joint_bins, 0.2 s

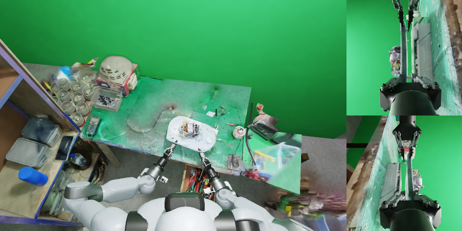R joints -73 36 -18 107 -49 -24 32, 415 -145 90, 92 39 1, -1 2 100, 14. L joints 27 -46 65 -97 31 32 -40, 468 -14 88, 81 -58 0, 0 -1 -100, 19. Camera 3 36 1282, 48 -3 -88, -3 -100 1

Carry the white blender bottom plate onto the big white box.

126 127 131 127 131 130 131 0 132 125 121 130 134 126 134 0
